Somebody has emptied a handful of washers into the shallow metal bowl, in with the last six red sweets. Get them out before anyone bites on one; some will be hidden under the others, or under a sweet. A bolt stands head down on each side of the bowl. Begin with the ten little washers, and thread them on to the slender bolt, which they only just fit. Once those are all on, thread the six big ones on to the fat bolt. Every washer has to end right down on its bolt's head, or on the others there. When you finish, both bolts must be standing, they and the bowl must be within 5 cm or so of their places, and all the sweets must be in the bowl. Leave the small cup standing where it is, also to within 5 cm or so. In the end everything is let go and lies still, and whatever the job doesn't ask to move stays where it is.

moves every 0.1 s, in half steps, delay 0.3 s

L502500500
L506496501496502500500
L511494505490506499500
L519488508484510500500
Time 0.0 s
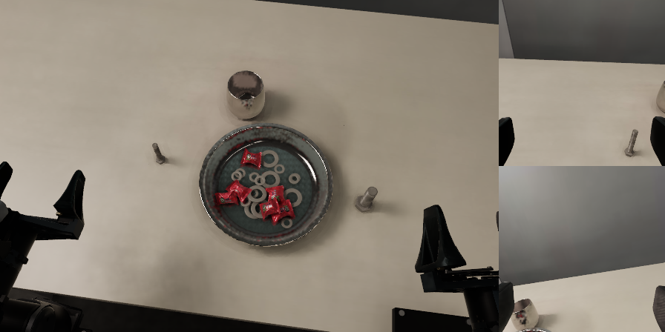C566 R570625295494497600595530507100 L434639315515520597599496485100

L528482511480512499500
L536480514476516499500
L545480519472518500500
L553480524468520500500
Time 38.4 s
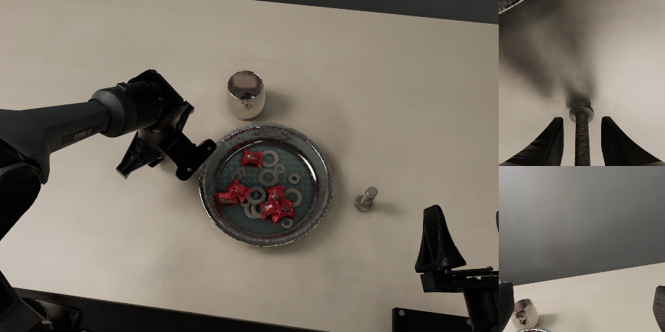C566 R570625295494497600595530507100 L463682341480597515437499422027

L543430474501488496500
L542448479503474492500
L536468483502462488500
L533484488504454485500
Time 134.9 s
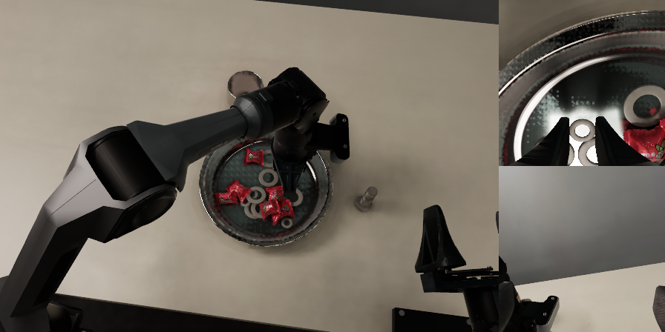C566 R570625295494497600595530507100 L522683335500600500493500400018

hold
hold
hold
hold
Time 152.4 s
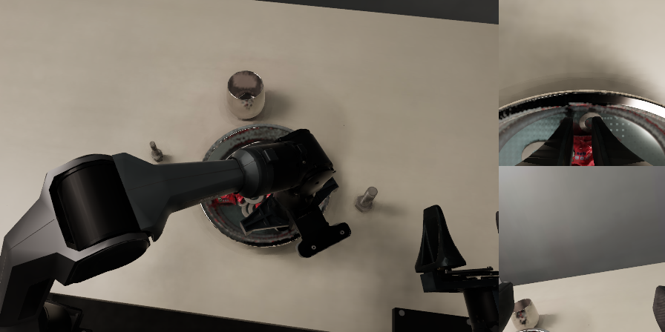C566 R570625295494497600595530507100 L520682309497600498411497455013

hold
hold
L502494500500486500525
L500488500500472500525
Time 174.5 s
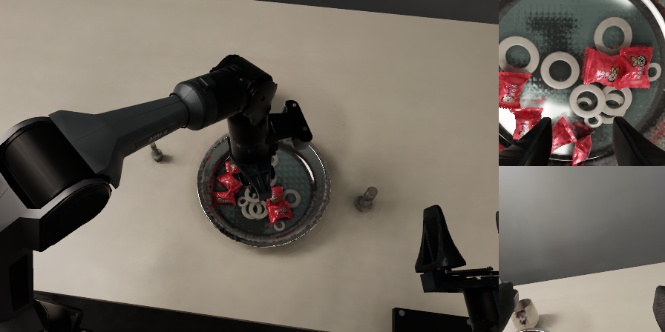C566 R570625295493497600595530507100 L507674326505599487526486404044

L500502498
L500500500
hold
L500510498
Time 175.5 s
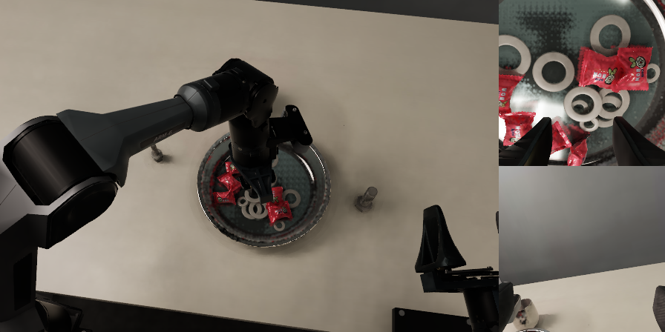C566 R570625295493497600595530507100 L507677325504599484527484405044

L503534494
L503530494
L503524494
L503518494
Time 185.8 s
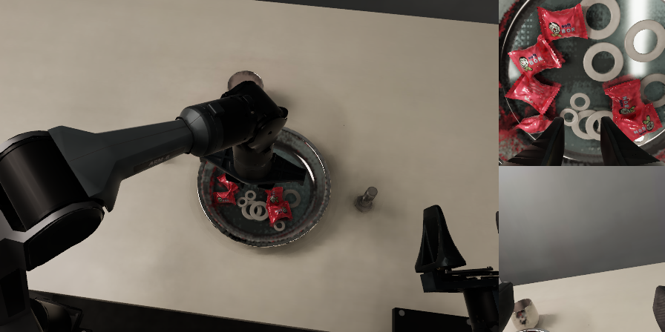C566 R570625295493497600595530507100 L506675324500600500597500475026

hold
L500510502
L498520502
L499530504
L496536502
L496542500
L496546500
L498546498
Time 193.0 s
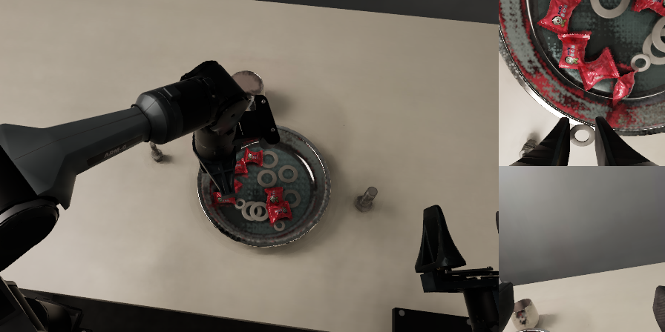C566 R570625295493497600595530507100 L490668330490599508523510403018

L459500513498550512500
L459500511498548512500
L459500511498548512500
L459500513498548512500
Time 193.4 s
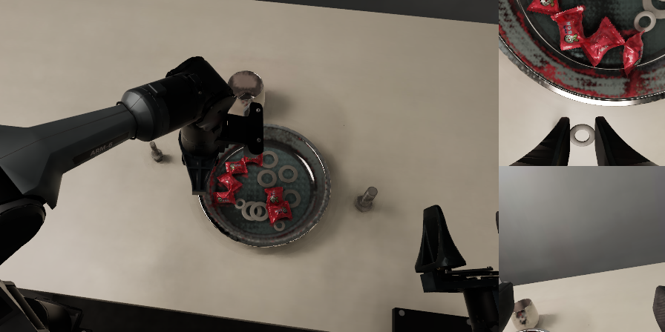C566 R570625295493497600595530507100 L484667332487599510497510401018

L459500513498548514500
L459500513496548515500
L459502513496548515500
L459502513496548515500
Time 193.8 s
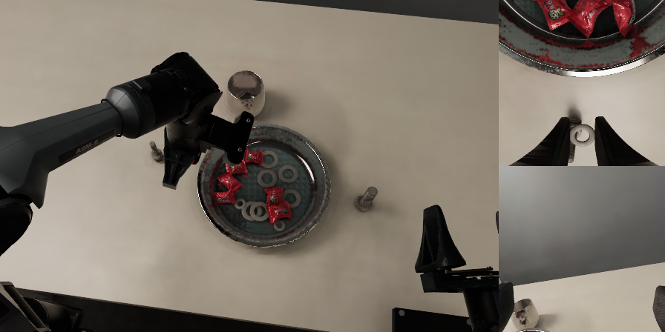C566 R570625295493497600595530507100 L478666334485598512471507405018

L461502511496548513500
L473502507497534510500
L477510509499520506500
L483516510500508502500
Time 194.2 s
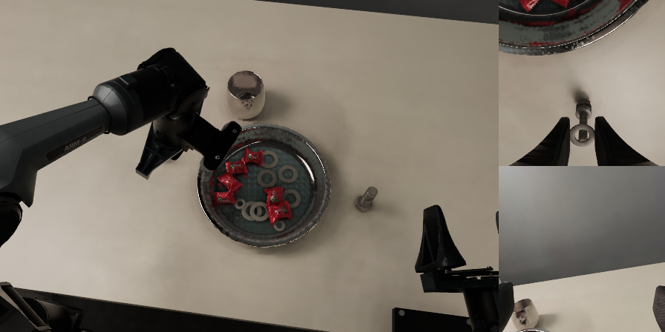C566 R570625295493497600595530507100 L472665336482597514447502415018

L483518510
L485516508
L487516508
L485518510
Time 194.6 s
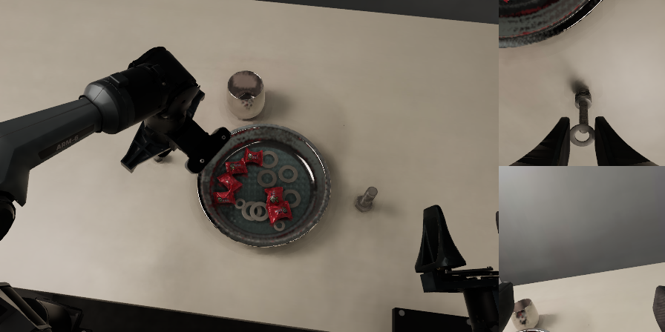C566 R570625295493497600595530507100 L469665337481597515438500421018

L485520510
L487520508
L490518503
L492518501
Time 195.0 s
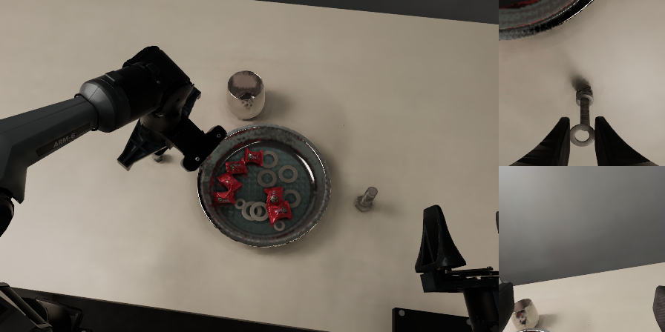C566 R570625295493497600595530507100 L468666339482597515438501422018

L494518499
L494516499
L494514501
L496510500
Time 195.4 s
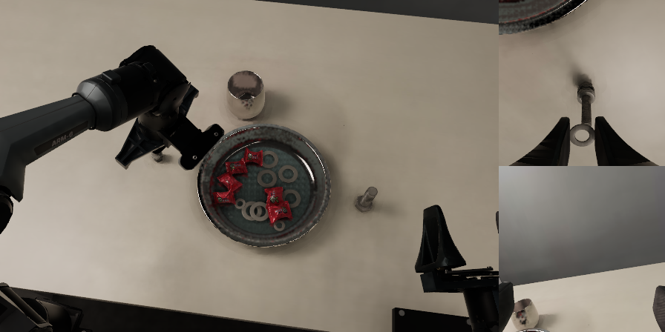C566 R570625295493497600595530507100 L467667339482597516438501422018

L498504500
hold
hold
hold
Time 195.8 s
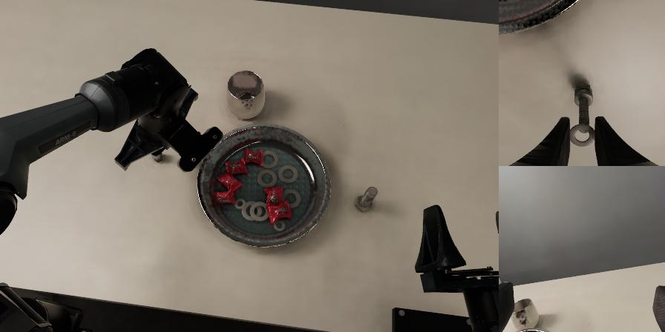C566 R570625295493497600595530507100 L466669339481597515437500422018

L500504498
L500508498
L496510500
L496510502
L493510505
L493510507
L491510507
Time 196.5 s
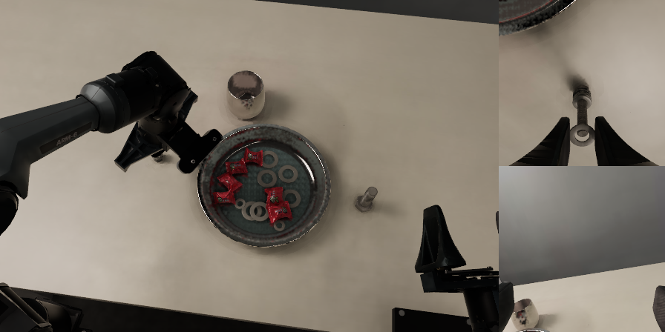C566 R570625295493497600595530507100 L466670339481597515437499422018

L493510507
L493508507
L493508507
L495506507
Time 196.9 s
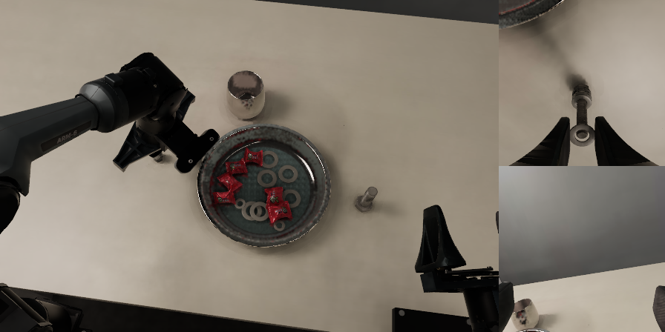C566 R570625295493497600595530507100 L465671340481597515437499422018

L495506505
L496504502
hold
L500504500
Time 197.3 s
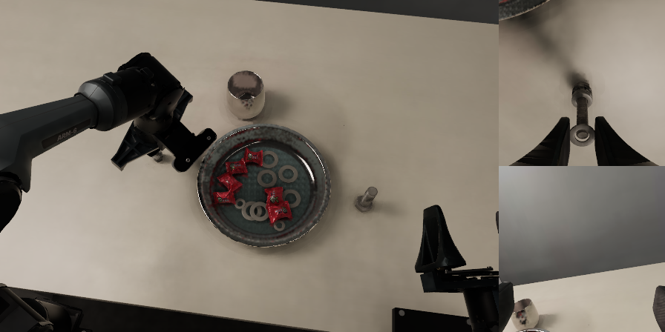C566 R570625295493497600595530507100 L464673341481597515437500422018

L502506500
L502508500
L502510500
L502506498
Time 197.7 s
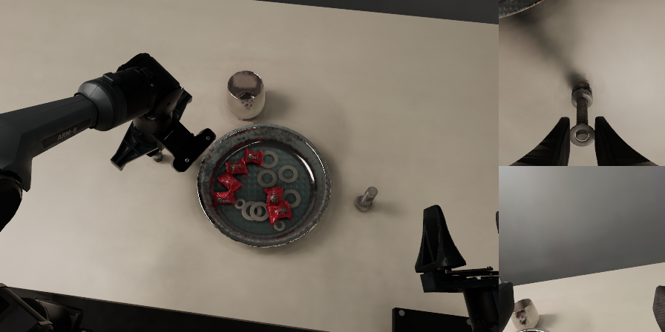C566 R570625295493497600595530507100 L463673341481597515437499422018

L502504500
hold
hold
hold
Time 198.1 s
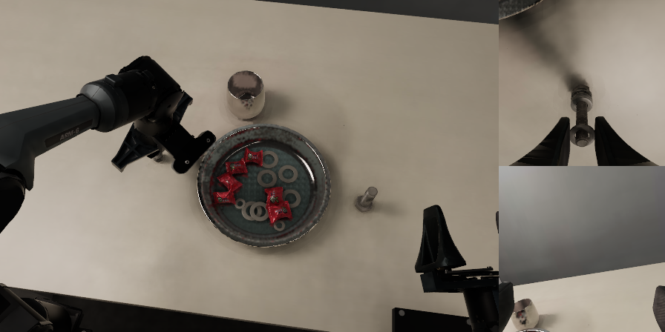C566 R570625295493497600595530507100 L463674341481597515437499423018

hold
L504504500
L504510498
L502516498
L502520500
L502520500
L502518500
L502510498500500500514
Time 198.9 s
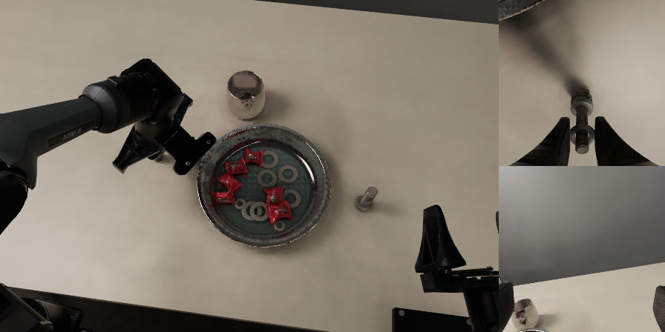C566 R570625295493497600595530507100 L463676341481597515437499422018

L502506498500500500510
hold
hold
hold
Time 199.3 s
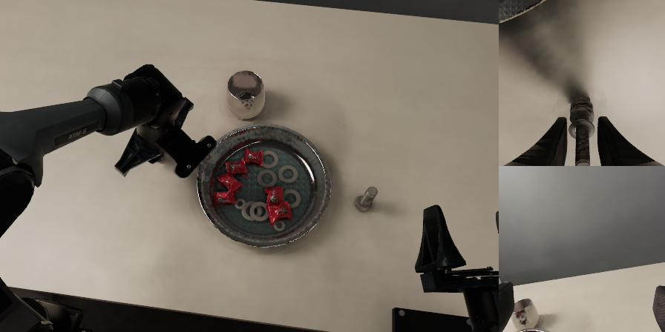C566 R570625295493497600595530507100 L463679341481597515437499422025

hold
L511478493
L518456486
L543452472498498496500
L562452462497496492500
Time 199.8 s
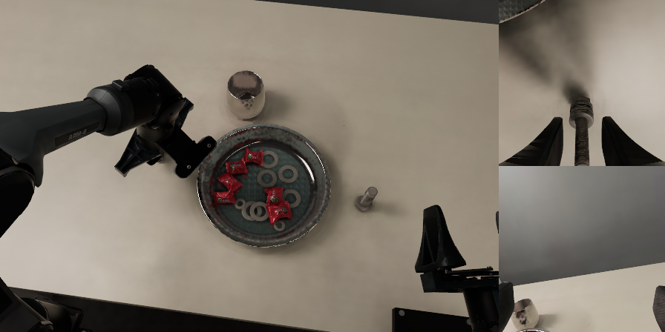C566 R570625295493497600595530507100 L463679341481597515437499422028

L558466464497494490500
L564480462494494487500
L570488461492492485500
L576492460492492483500
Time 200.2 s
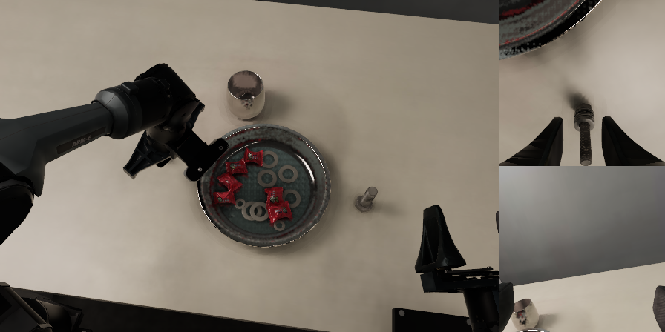C566 R570625295493497600595530507100 L469674337481597514436499423028

L581498456490492483500
L579502454488492485500
L575504456488492487500
L553500469491492489500
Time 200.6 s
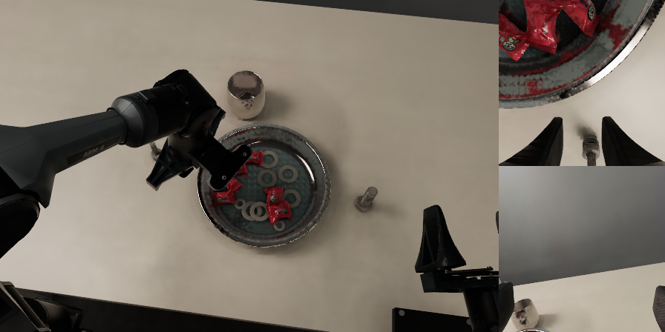C566 R570625295493497600595530507100 L481673331488599510439501421028

L545500474491494491500
L539498477493494491500
L539498477493494493500
L536498479493496493500
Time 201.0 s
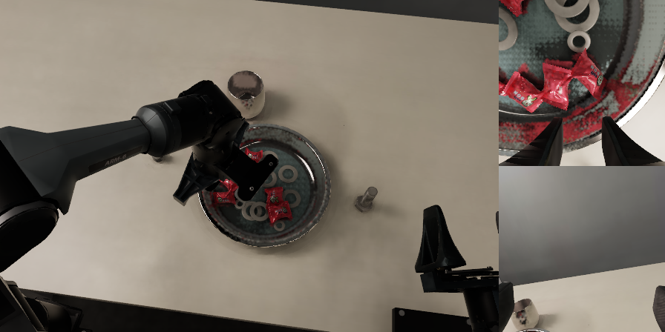C566 R570625295493497600595530507100 L490675326493600506441501419028

L532496484493496493500
L528496484495496495500
L524496485495496495500
L524496485495496495500
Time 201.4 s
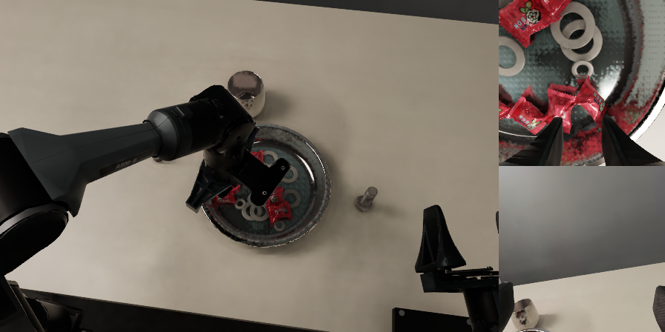C566 R570625295493497600595530507100 L495675323496600503442500418028

L525496487495498495500
L523494489495498495500
L517494492498498496500
L511494495
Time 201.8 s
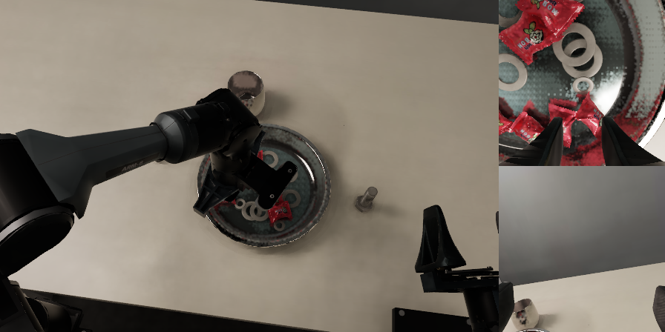C566 R570625295493497600595530507100 L498676321497600502443500418028

L510494497
L508494497
L508492497
L506494497
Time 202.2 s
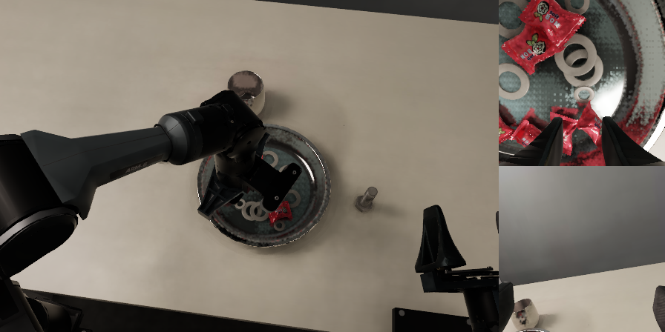C566 R570625295493497600595530507100 L499676320498600501443500418028

L504496498
hold
hold
hold
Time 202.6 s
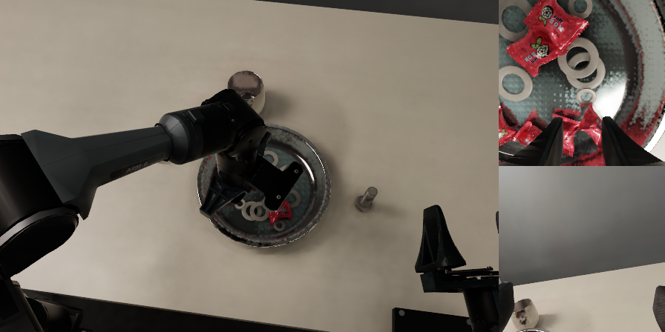C566 R570625295493497600595530507100 L500675320499600501444500417028

L501510496
L501520494500502498500
L501528494
L501536494
L500538496
L500540498
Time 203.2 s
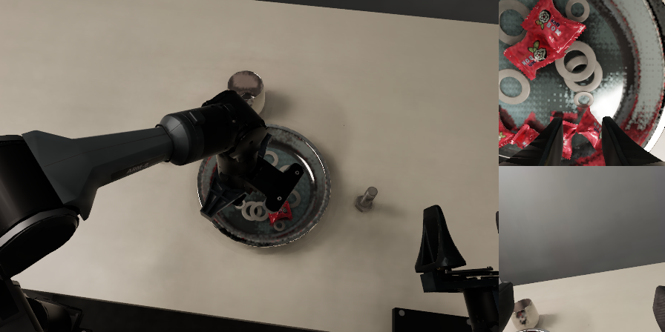C566 R570625295493497600595530507100 L501676319499600500444500417028

L500540500
L500540500
L500532500
L498526500
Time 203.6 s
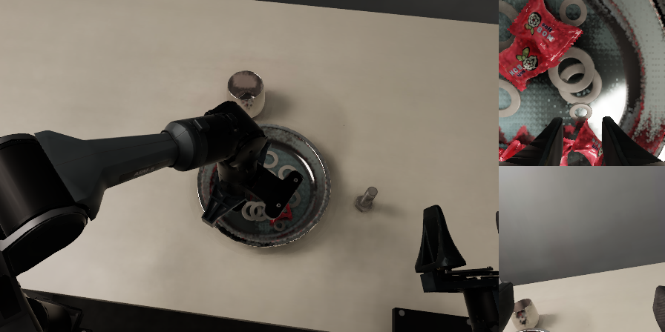C566 R570625295493497600595530507100 L501681319499600500444500417028

L498520500
L498516500
L498514500
L498512498
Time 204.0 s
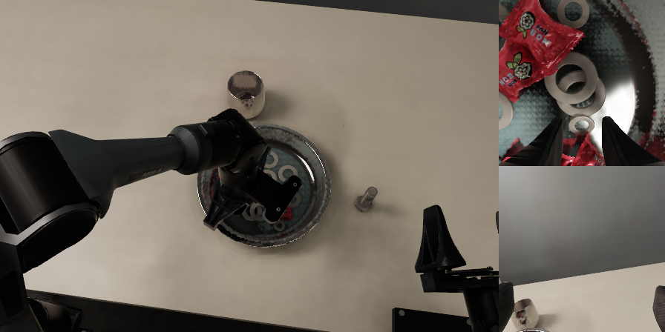C566 R570625295493497600595530507100 L501685319500600500444500417028

L498510498
L498510498
L498508500500502500495
L496508500500502500495
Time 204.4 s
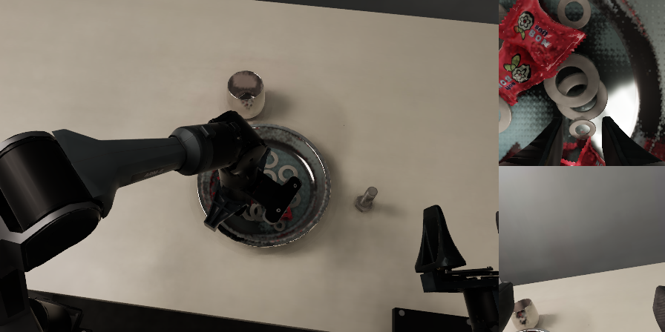C566 R570625295493497600595530507100 L501686319500600500444500417028

L496506500
L496506499
L496506499
L496506499
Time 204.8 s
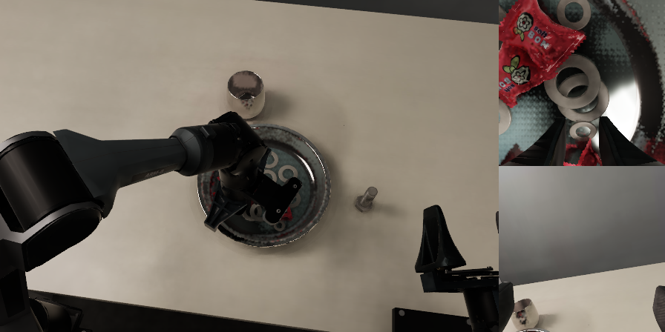C566 R570625295493497600595530507100 L501687319500600500444500417023

L496506499
L496506499
L496506499
L496506499
L496506499
L496506499500502502489
L496506499500502502489
L496506500500502502494
L498506500500502502495
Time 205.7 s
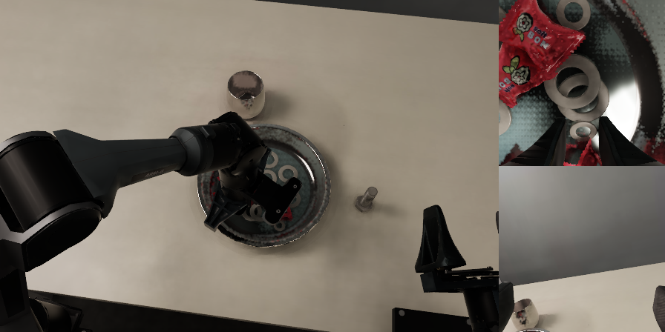C566 R570625295493497600595530507100 L501687319500600500444500417021

L498506500500502502495
L498506500500500502505
L498506500
L498506500
L498498500
L498490500
L496472499
L496452499
L498454500
L502460504
L507468507
L507472507
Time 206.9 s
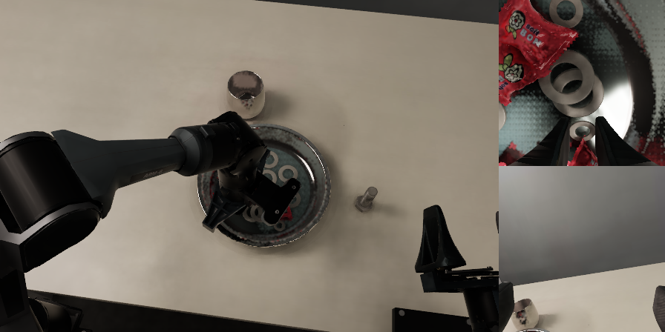C566 R570625295493497600595530507100 L500686318498600499443498418018

L507474507
L507474507
L507478505
L502486504
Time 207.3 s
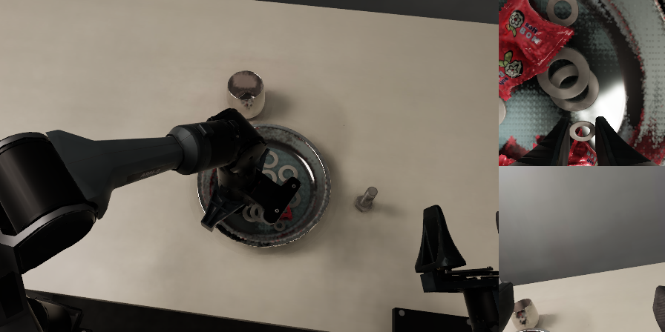C566 R570625295493497600595530507100 L500684318498600499443498418018

L500494502
hold
hold
hold
